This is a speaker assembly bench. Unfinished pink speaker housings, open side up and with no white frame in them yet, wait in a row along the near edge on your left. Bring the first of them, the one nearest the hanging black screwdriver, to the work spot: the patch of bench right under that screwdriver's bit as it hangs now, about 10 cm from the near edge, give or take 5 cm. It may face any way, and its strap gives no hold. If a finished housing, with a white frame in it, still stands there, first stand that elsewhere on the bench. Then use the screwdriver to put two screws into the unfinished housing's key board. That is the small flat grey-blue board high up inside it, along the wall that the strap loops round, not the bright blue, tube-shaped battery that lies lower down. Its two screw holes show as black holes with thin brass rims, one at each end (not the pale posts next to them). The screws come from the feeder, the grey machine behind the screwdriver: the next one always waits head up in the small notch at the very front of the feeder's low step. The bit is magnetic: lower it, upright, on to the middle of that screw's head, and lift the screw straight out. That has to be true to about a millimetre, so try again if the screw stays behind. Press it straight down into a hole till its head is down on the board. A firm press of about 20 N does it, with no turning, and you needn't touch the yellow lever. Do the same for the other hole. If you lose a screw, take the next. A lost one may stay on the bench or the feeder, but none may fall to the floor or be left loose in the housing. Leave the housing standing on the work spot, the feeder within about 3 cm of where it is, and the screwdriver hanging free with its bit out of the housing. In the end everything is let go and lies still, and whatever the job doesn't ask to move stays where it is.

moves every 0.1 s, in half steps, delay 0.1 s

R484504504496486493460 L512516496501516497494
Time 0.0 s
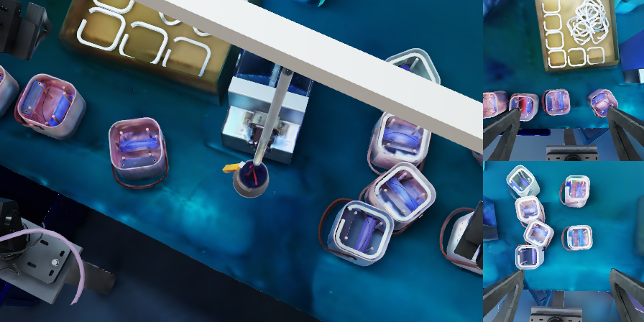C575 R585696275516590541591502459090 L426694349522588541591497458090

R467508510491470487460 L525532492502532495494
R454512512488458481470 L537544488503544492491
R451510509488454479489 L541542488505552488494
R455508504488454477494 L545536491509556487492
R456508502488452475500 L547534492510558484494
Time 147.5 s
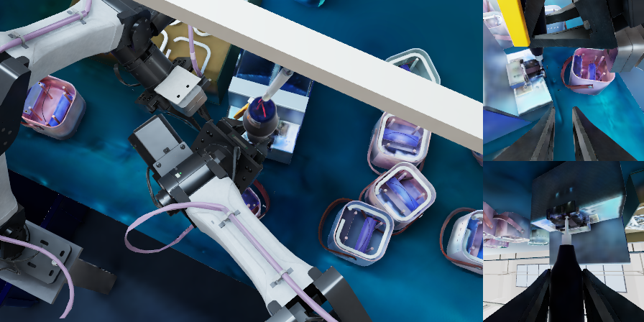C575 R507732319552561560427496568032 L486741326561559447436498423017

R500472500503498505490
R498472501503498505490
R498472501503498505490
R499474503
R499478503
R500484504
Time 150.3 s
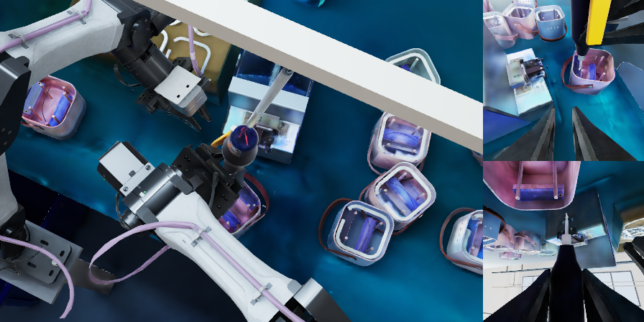C575 R498734307550570551432495573032 L486741326561559447436498423017

R502506495
R502502495
R503502496
hold
hold
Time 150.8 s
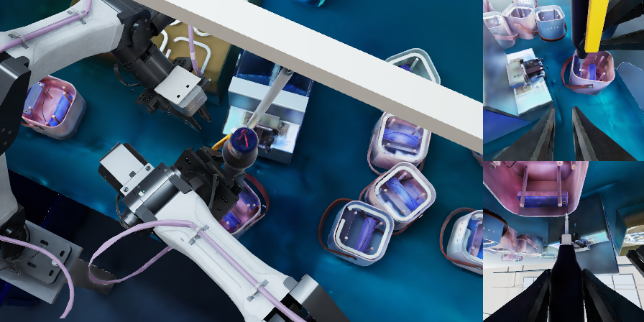C575 R498736307550570550432497573032 L486741326561559447436498423017

R500496500
R498494501
R498494501
R498494501
R501494502
R501496502
R501498502
R501500502
R499500503
R500500504
R500502504
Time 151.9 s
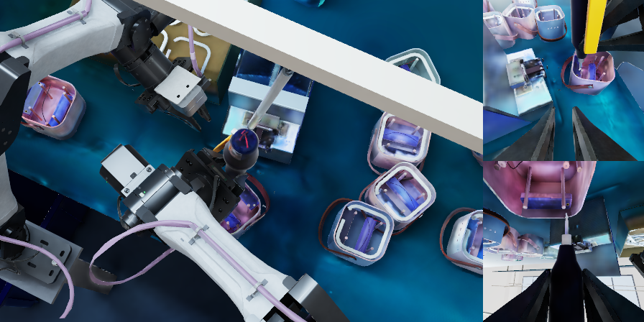C575 R499736306551570550431498573032 L486741326561559447436498423017

R500502504
R500502504
R500502504
R500502504
R500504504
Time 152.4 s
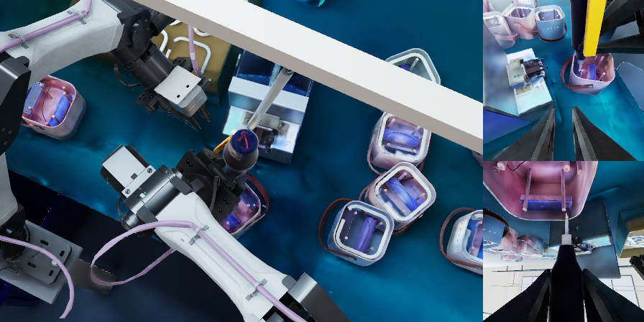C575 R499737306550570550431498572032 L486741326561559447436498423017

R500504504504502503490
R500502504
R500502504
R500500504
R500500504
R500500504
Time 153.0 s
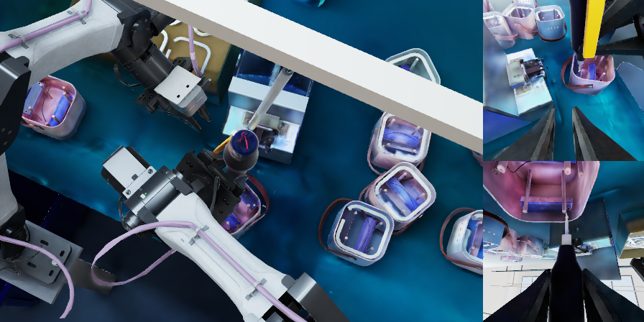C575 R499738306550570550431498572032 L486741326561559447436498423017

R500498504
R499498503
hold
hold
hold
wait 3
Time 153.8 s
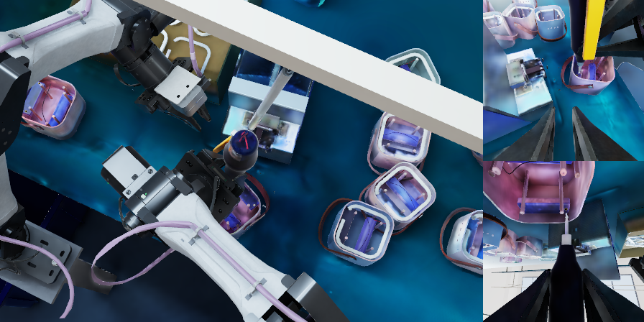C575 R499738307550570551431497572032 L486741326561559447436498423017

R503498501
R503500501
hold
R503500501
R503502501
R502502504
hold
R501502502
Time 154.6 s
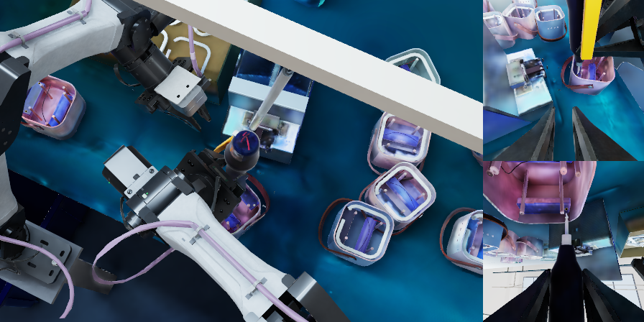C575 R499738307550570551432496573032 L486741326561559447436498423017

hold
R500502500
R500502500501500502490
R500502500
hold
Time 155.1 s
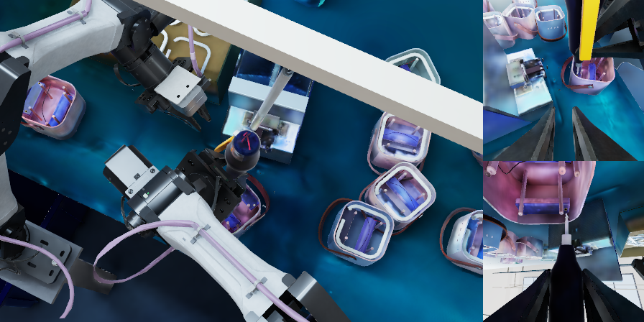C575 R499739307550570551432496573032 L486741326561559447436498423017

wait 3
R497502499
hold
hold
R497504499
R499504498
R499504498
R499504498
hold
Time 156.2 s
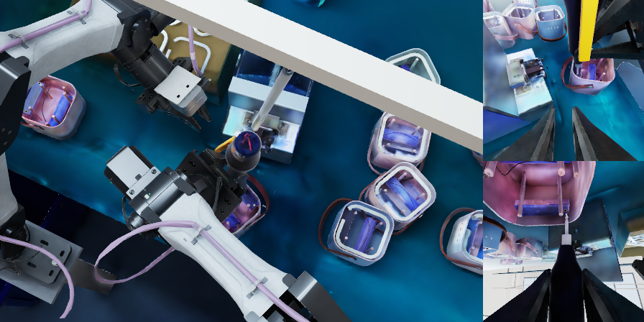C575 R499739307550570551432495573032 L486741326561559447436498423017

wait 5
R499504498
R499504498
R499504498
hold
hold
R500504500
R500504500
R500504500
R500504500
R500504500
R500506500
R500504500
hold
hold
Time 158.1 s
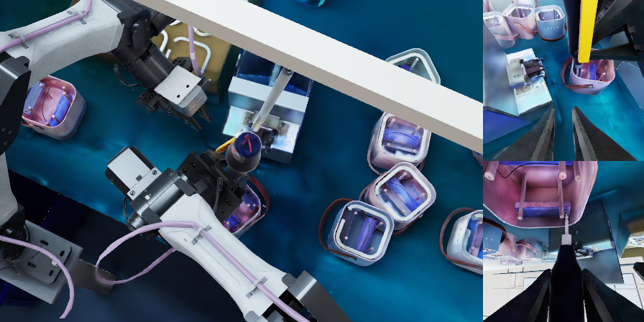C575 R499740307549570551432495573032 L486741326561559447436498423017

hold
R499504498
R497504499
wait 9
R500504500
R498504501
hold
hold
hold
hold
hold
hold
R500500500
R500502500
hold
hold
R500504500
R500504500
R500506500
R501510497
R499516494500496500490
R497522490
R499528485497496499490
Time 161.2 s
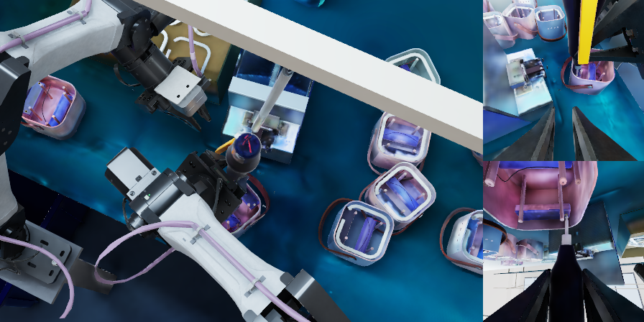C575 R499741307550569552432494573032 L486741326561559447436498423017

R496534482494496496490
R494540479492494493490
R492546475489494487490
R488552472487494484490
R490554471485496487490
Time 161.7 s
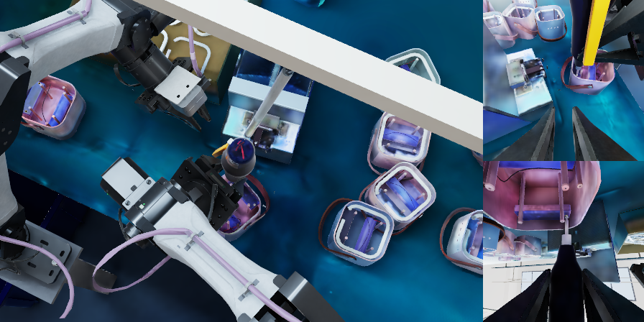C575 R498741306553563556429496571032 L486741326561559447436498423017

R495558471482496491490
R497558472479498497490
R497556472478500500490
R501540484479502504490
R503522496480506505490
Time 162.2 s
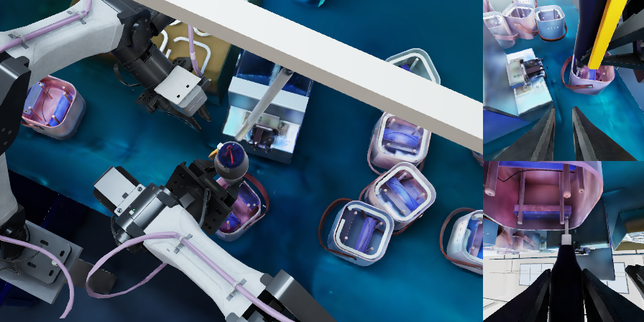C575 R497741306555560558429498570032 L486741326561559447436498423017

R502522495480504505490
R498522492483504506490
R499524489486502507490
R499524489487502506490
R499524489487502506490
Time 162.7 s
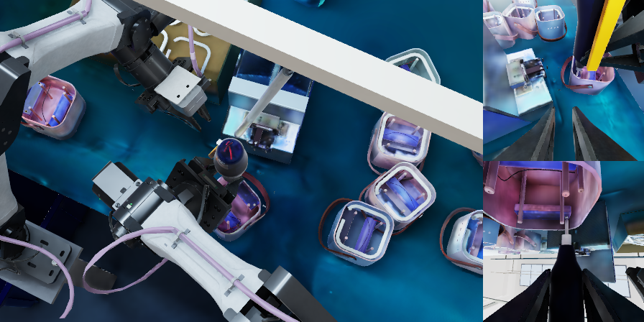C575 R497741306556562556429500571032 L486741326561559447436498423017

R499522489487502506490
R499522489487502506490
R499522489487502506490
R499522489487500506490
R499522489487500504490
R499522489488500504490
R499522489488500504490
R499522489488500504490
R498524487493498499490
R497526486496498493490
R496532484493496490490
R500536482491496487490
R502546477489496487490
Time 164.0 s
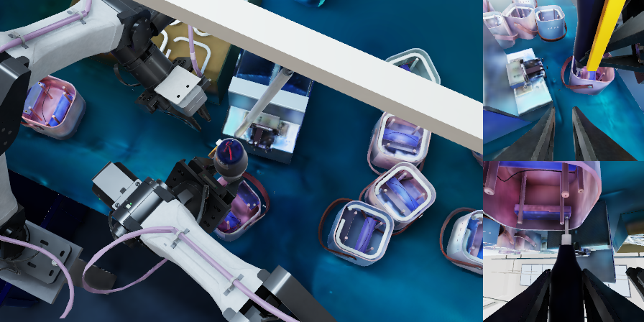C575 R497741306556560556429501571032 L486741326561559447436498423017

R504556471487496488490
R505562469487496491490
R505570466485496492490
R506568468481498494490
R506568468479498497490
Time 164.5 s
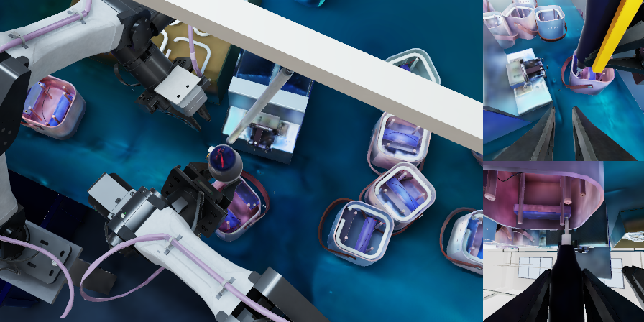C575 R496741305558554561427501568032 L486741326561559447436498423017

R506546481479502502490
R504524496479506504490
R504524494478506504490
R503526492479504504490
R503526487484502504490
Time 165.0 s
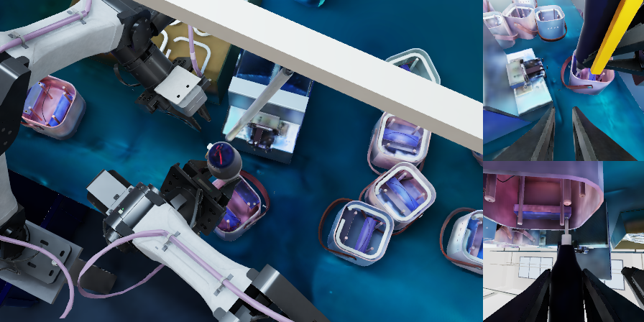C575 R496741306559557558428503570032 L486741326561559447436498423017

R503526487486502503490
R503526487486502503490
R503526487486500503490
R503526487487500502490
R503526487487500502490
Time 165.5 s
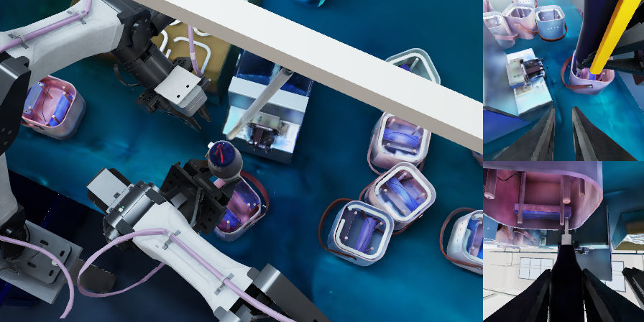C575 R496741306559557558428503570032 L486741326561559447436498423017

R503526487487500502490
R503526487487500502490
R503526487487502502490
R503526487487500502490
R503526487487500502490
R504520494488502504490
R506512499488504504490
R506506504489506505490
R508500507492506506490
R505496506495504503490
R504492507
R503486505
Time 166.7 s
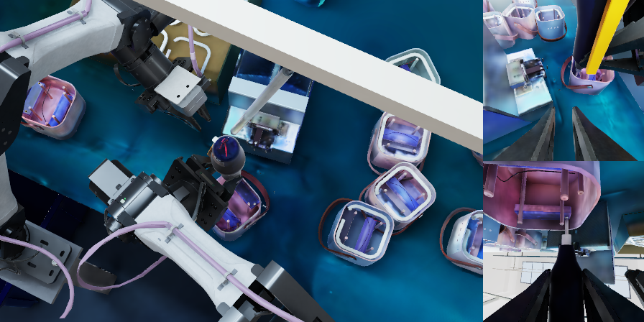C575 R497741307558561554430504572032 L486741326561559447436498423017

R499480503
R498470501499498498490
R496460502500498496490
R502442504500498500490
R508424503498500505490
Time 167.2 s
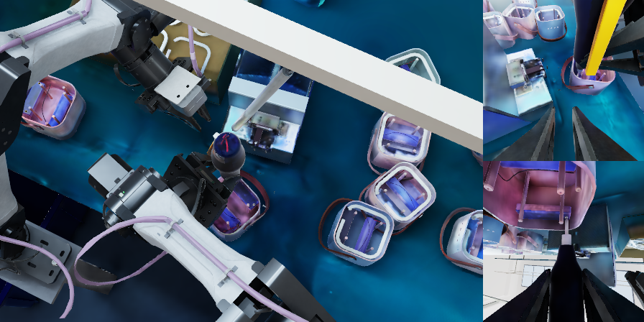C575 R496741307557565550431505573032 L486741326561559447436498423017

R522422491504498504490
R532422484508498503490
R538424477513498503490
R535430480517498503490
R529440486519498502490
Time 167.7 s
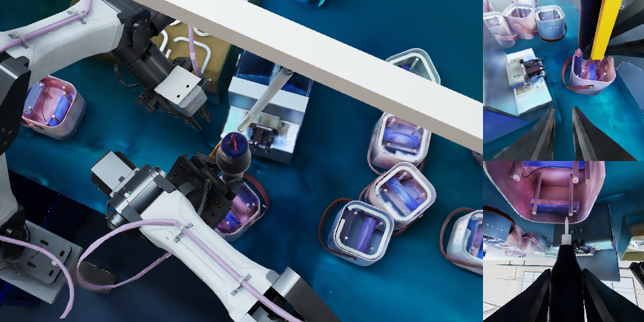C575 R499737303555569547432504573032 L486741326561559447436498423017

R522448491521498501490
R519450493521498501490
R519450493523498502490
R521448492523500502490
R518448496523500502490
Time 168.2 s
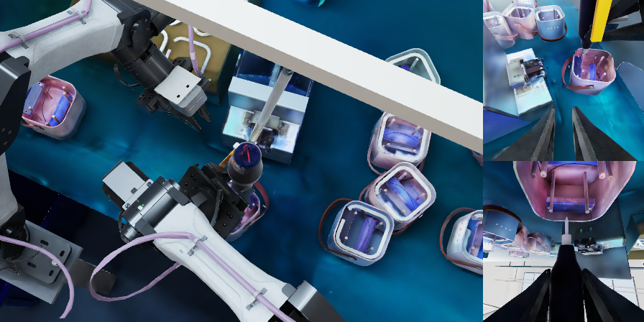C575 R502737300554569548432503573032 L486741326561559447436498423017

R513446503522500500490
R507446505522500500490
R507446505522500500490
R507446505522500500490
R507446505522500500490
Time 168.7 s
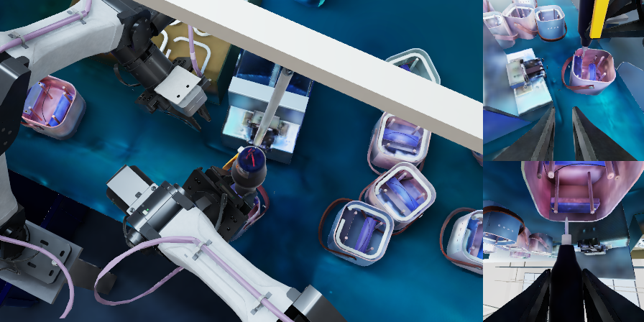C575 R502737299554569549432501573032 L486741326561559447436498423017

R510448506520498499490
R509458509516500496490
R509474509513500494490
R505488506508500494490
R504496503
